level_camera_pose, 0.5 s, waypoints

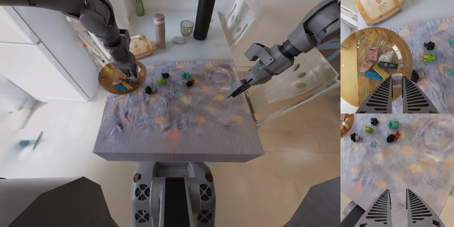R 277 492 386, -35 94 3, 86 31 40, 43. L -189 511 525, 3 96 28, 99 0 -13, 26. Base. Head 0 60. Camera 633, 0 86 51, 100 0 0
R569623347465594503586531540043 L453628381503596528599500487026 B500500500 E500500

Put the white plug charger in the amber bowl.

L425636396493593536598501518019
